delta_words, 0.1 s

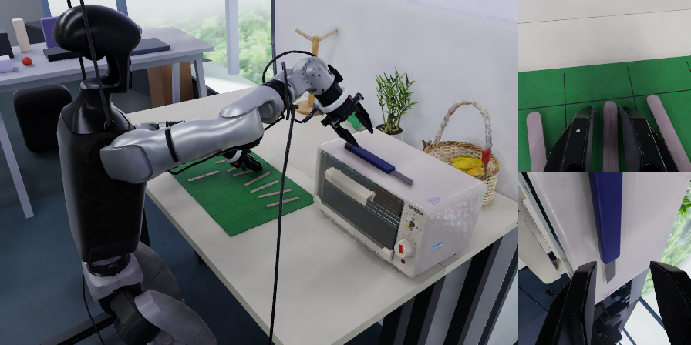R 208 390 792, 64 76 -5, 72 -58 39, 36. L -2 621 1065, 68 65 32, 43 -1 -90, 18. Camera 634, 0 52 86, 100 0 0

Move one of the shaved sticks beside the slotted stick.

R up 3 near 1 tipaway 0 open 1 L left 1 down 4 near 2 tipaway 0 close 18
